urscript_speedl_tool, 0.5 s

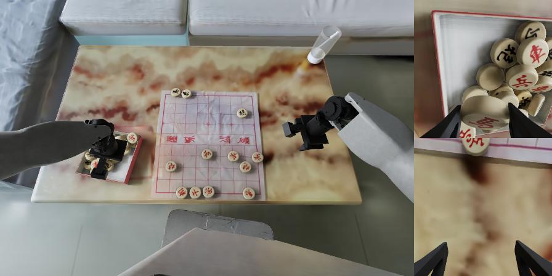R 335 683 268, -14 99 -5, -9 4 100, 67. L -340 723 226, -22 98 2, -97 -22 13, 45. Base. Head 8 68. Camera 822, 0 93 38, 100 0 0

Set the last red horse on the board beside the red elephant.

speedl(in_tool([0.000, 0.000, 0.000, 0.00, 0.00, 0.00]), a=5) # right
rq_move(62) # right
speedl(in_tool([0.058, -0.111, -0.021, 0.18, -0.20, 0.41]), a=5) # left
rq_move(140) # left
set_base([0.000, 0.000, 0.000])
set_head([0.00, 0.00])
